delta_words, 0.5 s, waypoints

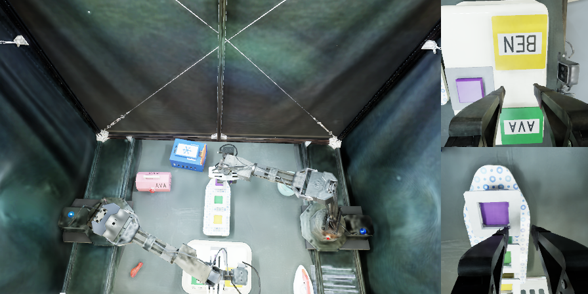R 52 1148 382, 1 100 1, 100 -1 -4, 24. L 21 1105 14, 24 97 -2, -5 -1 -100, 34. Camera 1255, 2 90 43, 100 -2 0

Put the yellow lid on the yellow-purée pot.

R right 43 up 21 near 108 tipnear 10 ccw 12 tipleft 31 open 1 L open 1
